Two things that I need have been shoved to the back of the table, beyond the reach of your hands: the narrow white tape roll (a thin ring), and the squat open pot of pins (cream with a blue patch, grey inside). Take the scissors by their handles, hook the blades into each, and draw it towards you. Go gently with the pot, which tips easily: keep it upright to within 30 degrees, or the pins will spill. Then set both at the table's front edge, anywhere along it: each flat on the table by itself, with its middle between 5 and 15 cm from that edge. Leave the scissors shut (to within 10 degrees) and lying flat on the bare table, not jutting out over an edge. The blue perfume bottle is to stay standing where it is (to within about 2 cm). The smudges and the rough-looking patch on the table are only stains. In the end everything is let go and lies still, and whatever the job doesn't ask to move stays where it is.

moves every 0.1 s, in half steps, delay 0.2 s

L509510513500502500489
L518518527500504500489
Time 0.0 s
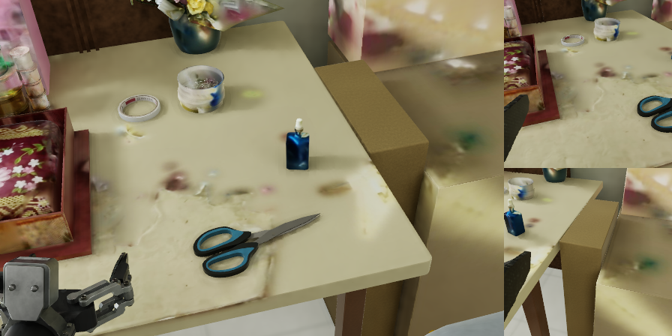C539 R605619404455522586588497547100e650634254 L444622364503526597600500496101e469634213

L539538552493522501480e413476524
L554554571488538503486e359456547
L558570582479558507480
L562578588476572508486
L544578588477576515480
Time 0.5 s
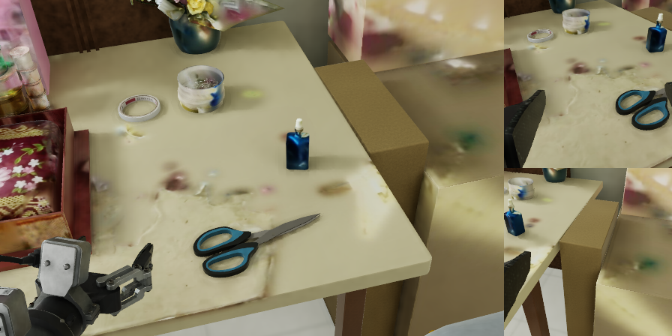C539 R605619404455522586588497547100e650634254 L457632377529534589595500469076e450628225

L541584585476576517486e381432707
L535580579479572521480e446478721
L543578581482576523486e491504742
L546580583489562519491e518510718
L549582582492544516500e535504679
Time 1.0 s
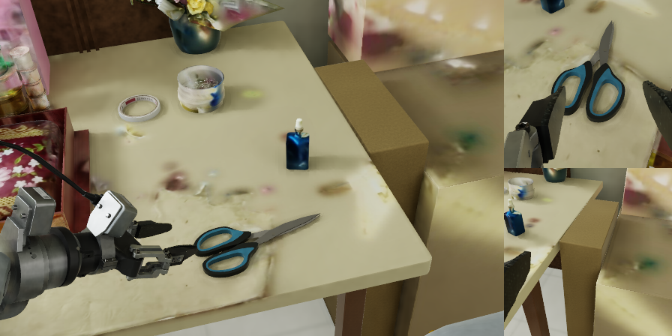C539 R605619404455522586588497547100e650634254 L471653396571555544552502414047e425617268

L534564552495518506500
L520544528
L504524511
L505508504e498494504
hold
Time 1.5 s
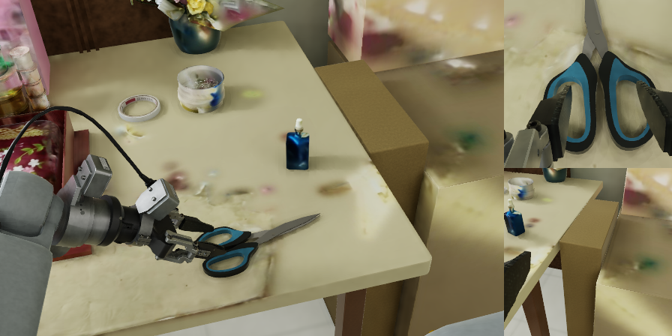C539 R605619404455522586588497547100e650634254 L478665406574559532539501408046e429619292

L496500500
L495498502
L496498503
hold
hold
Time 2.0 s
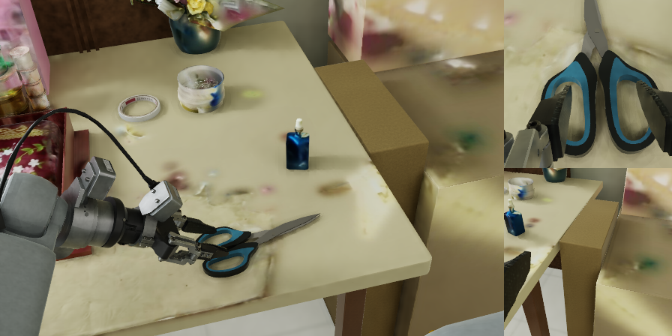C539 R605619404455522586588497547100e650634254 L478666406574559532540501408046e429619292

hold
L502504501
L506510501
L511514501500502500500
L509514500
L507516499e494488504
L504516500e492486503
L504516497
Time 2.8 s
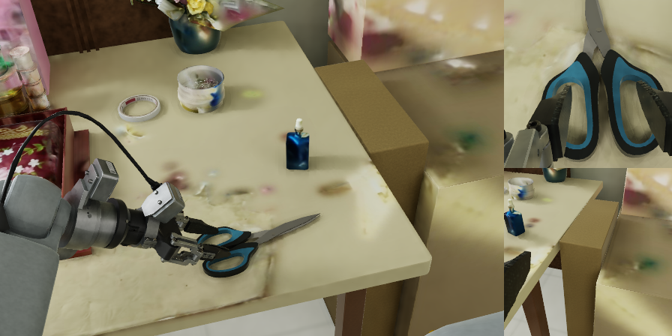C539 R605619404455522586588497547100e650634254 L479667407574559532539501408046e429619293

L503514499
L503516499
L503516499
L504518497
L503516499e496492503
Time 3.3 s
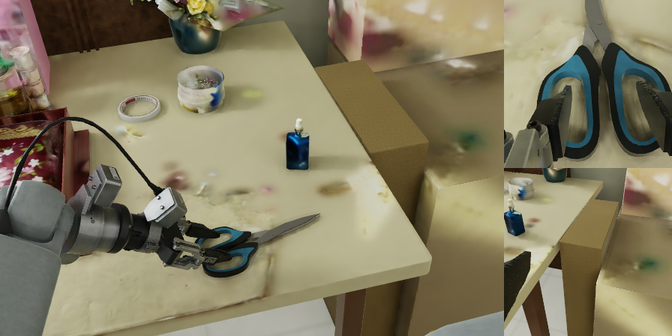C539 R605619404455522586588497547100e650634254 L479670407574559532539501408046e429617293

L504518497e496492503
L499516497
L500500500
L500500500500500500500
hold
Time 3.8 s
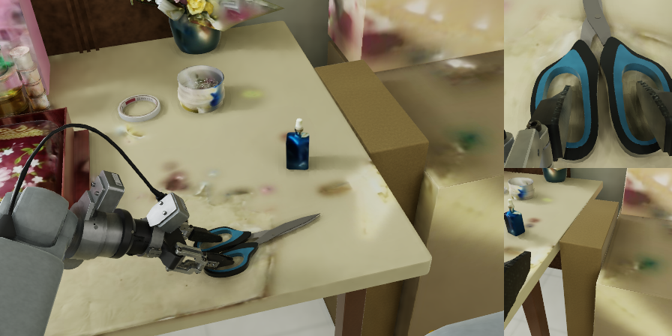C539 R605619404455522586588497547100e650634254 L479672407574559532539501408046e429617294

hold
L501504498500500500460
L501504498500500500460
L501502498500500500466
L501502498500500500477
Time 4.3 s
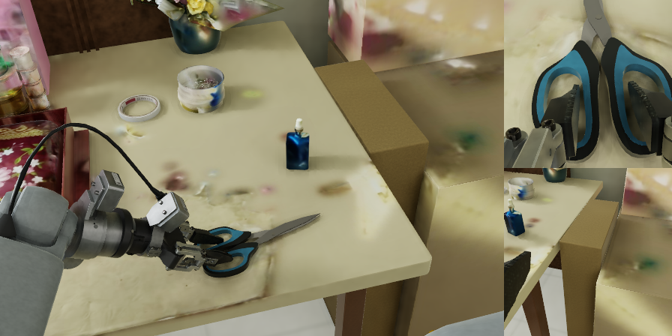C539 R605619404455522586588497547100e650634254 L480672407574559532539502408024e428617294

L501502498500500500477
L500502500500500500477
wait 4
L500484500
L499466502498498499490
L491424514503494499490
L484390528511492501490
L474380545532498511490
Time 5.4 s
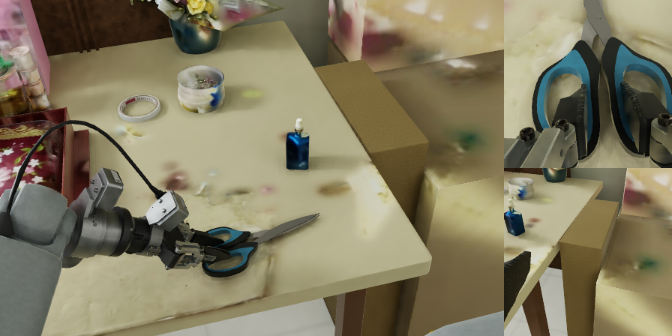C539 R605619404455522586588497547100e650634254 L478665407573559534542501409024e427615292

L470388552548504519490
L466406557558510531490
L462416559563512540490
L462422564561514548490
L458424568560512554490
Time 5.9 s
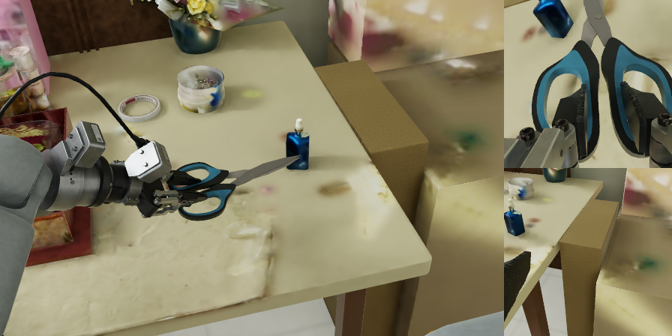C539 R605619404455522586588497547100e650634254 L469643421561556557528551419024e423609290

L456428576558512559490
L456438576552512563490
L456442581545512567490
L460446583543512568490
L460452587536512571490e517492551
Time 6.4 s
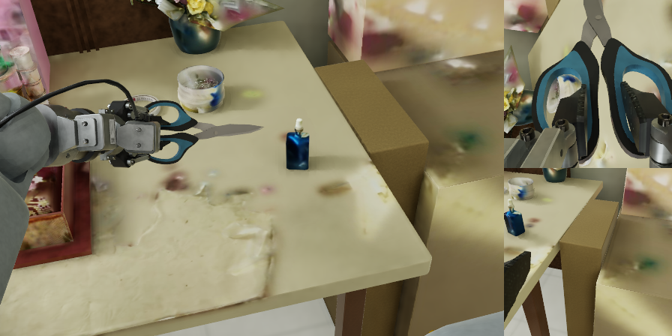C539 R605619404455522586588497547100e650634254 L456631438538554576484584449024e422604294

L457462588530510575490e521490557
L461462588524508574490
L461470585519506576490
L466476584511508577490
L469484583504508578490
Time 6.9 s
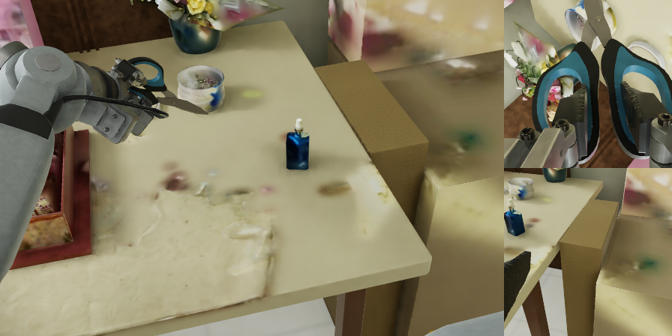C539 R605619404455522586588497547100e650634254 L444624460508549587426561472024e427600308

L467486586497506574490
L470492590492504572490
L474498585493500550490
L478506576495496529490
L476510557497494514490
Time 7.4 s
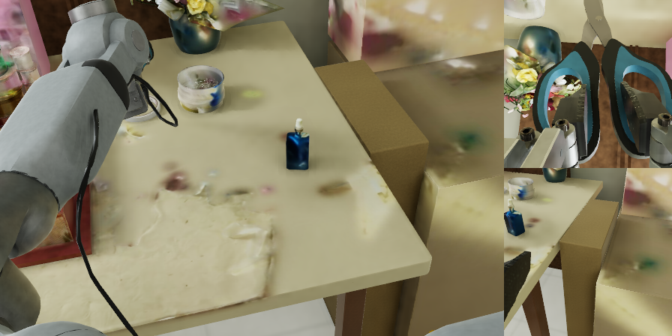C539 R605619404455522586588497547100e650634254 L437624481482548586403505477024e438591327

L484508546500494504490
L488500525
L493494510
L496488503
L501488503
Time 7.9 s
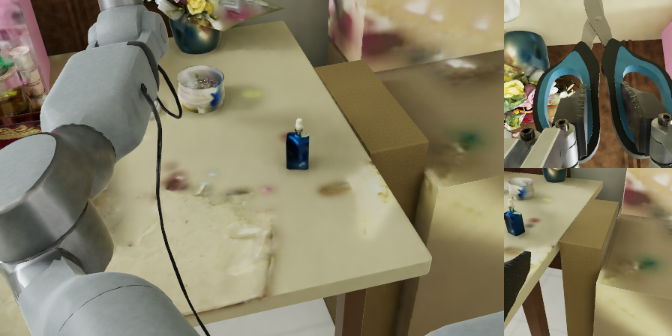C539 R605619404455522586588497547100e650634254 L434627490476549584404498474024e450587338

L503488504
L501488503
L501490503
L501494503
hold
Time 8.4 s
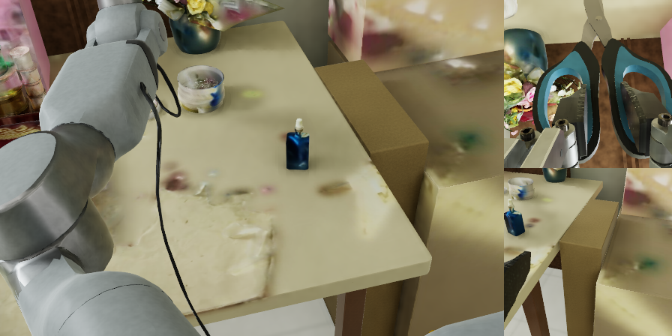C539 R605619404455522586588497547100e650634254 L434626491476548585403498474024e450587338

hold
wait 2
L503512499
L501526498
L503544488
L503552479502500501490
